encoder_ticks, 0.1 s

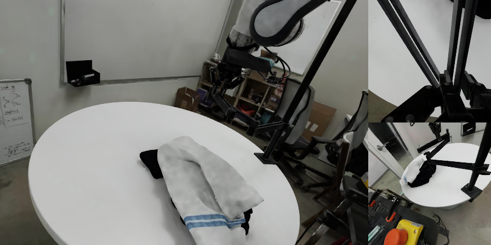R joints -25 33 8 -108 -19 150 45, 645 -208 241, 13 -13 -98, 74 68 1, 18. Camera 383 453 408, 44 -80 -41, -78 -56 27
1759,2424,2143,821,1833,3751,2555,18

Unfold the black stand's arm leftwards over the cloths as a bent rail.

1782,2340,2183,673,1823,3800,2559,0
